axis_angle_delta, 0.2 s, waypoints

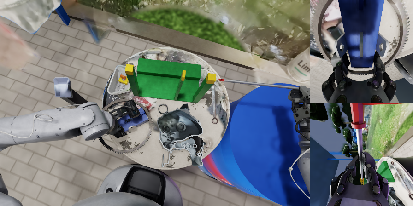R 575 -414 250, 96 28 0, 0 0 -100, 10. L 306 174 34, 14 -14 -98, -71 -71 1, 71. Camera 233 -4 805, 27 8 -96, 28 -96 0

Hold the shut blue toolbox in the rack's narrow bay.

right position: 0.0 0.0 0.0; gripper: 0.0
left position: -0.2 0.5 3.3; rotation: -0.33 -0.94 0.00 0.7; gripper: 3.0
